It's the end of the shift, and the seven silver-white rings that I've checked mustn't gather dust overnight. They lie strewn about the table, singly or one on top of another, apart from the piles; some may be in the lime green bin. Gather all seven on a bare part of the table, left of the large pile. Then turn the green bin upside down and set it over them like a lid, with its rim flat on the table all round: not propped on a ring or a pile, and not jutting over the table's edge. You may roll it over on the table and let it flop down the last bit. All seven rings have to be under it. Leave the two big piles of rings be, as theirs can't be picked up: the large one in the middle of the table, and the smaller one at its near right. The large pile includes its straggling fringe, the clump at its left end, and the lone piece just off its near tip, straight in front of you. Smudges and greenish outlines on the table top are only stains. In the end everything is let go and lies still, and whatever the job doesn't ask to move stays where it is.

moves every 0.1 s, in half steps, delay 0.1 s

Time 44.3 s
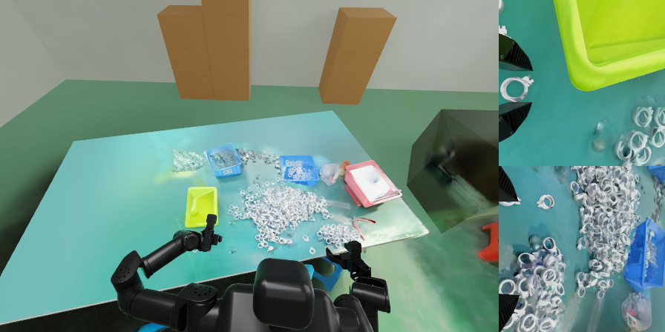C549 R610773350484562577598501520094e602757230 L451796369507591541599500484036e393709290

R556484520491510496500 L543452504506510499500
R552484520492510497500 L563472503507514500500
R546486518492510497500 L578484499507516497500
R546486518492510497500 L574486501507514497507
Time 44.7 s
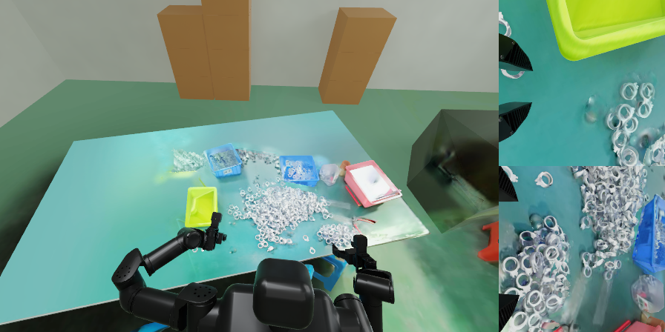C549 R619772353490567573599501512094e609758240 L460789369510590543597500477036e394710292

R547488517491508499500 L575488499506514499507
R545490515491508499500 L576488498506516499505
R553488514489512498500 L575486499507516497505
R558484514489514498500e595428515 L574486501507516497500
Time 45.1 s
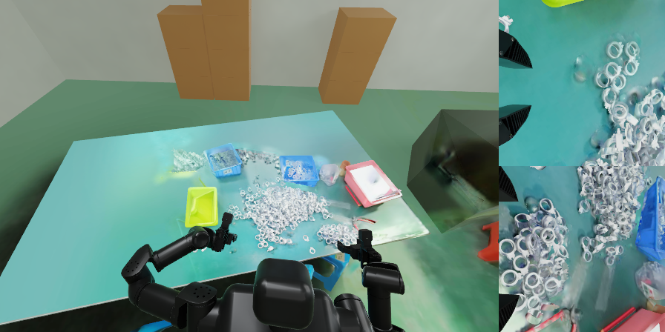C549 R627771356494571570600501508094e618754246 L475786370515588546595500468043e398716298

R562480515489514498500e584432522 L573488498504516498500e532540528
R553480511494510498500e559448515 L573488498504514498505e534542528
R532486507 L571488501505512496500
R507498500 L569488500507514497500
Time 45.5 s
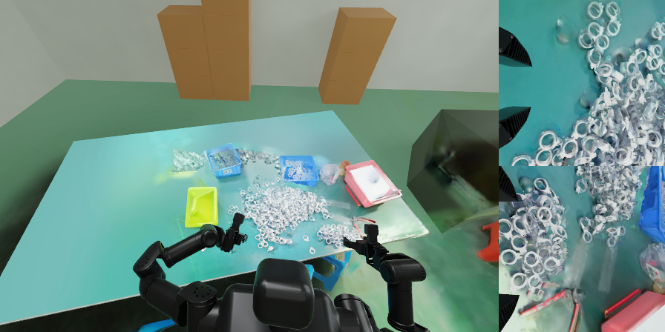C549 R635769358498574567600501502094e630744248 L490784369522586546591500458047e404722304

L571488501507514497500
Re522474486 L572490500504514498500
Re525466481 L569490500504514498500
R509502497 L570488503507514497506
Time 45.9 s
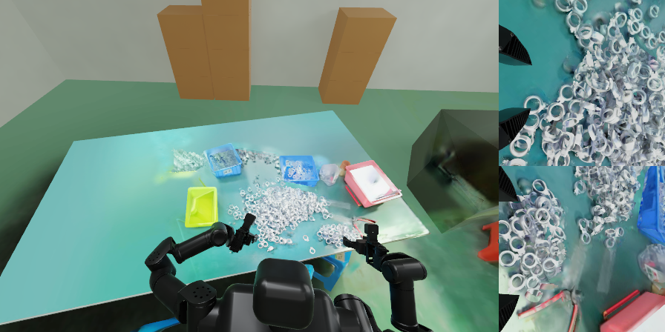C549 R635768358498574567600501502094e632742247 L504782369528584547586500449049e412727311

L571488501507514497506
R496498502e521470483 L570490499504514498505
Re526460479 L571490501504514498500e551526524
R505504496 L571492501505514496500e552526523
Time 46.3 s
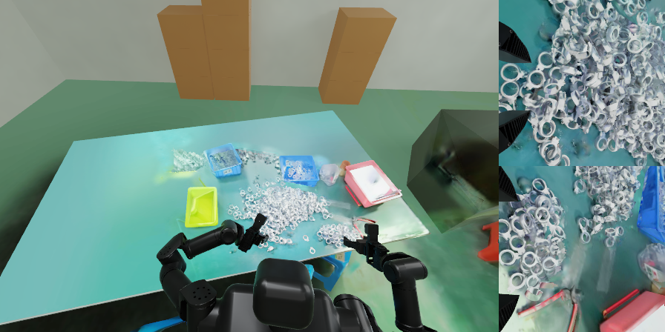C549 R635768358498574567600501502094e634739245 L519780369535581546580500440055e421731317

L571492501503512495500
Re523462484 L569496500505514496500
Re527456482 L574496501505514496500
R504502498 L570498499504514498500
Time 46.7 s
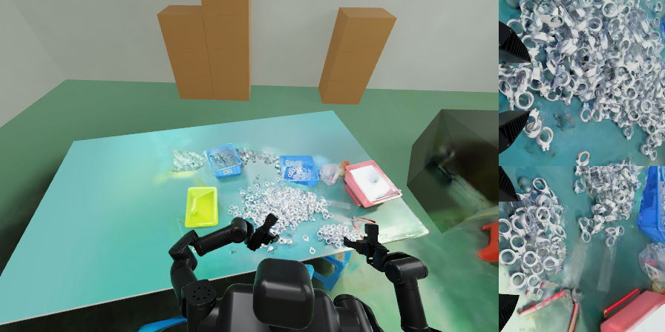C549 R635768358498574567600500502094e637735243 L534778369542579545574500432055e431734321

L569502500504514498500
L571506501505514496500
Re518466488 L569508500503514495500e552514508
Re518466488 L569512498502514497500e553516507
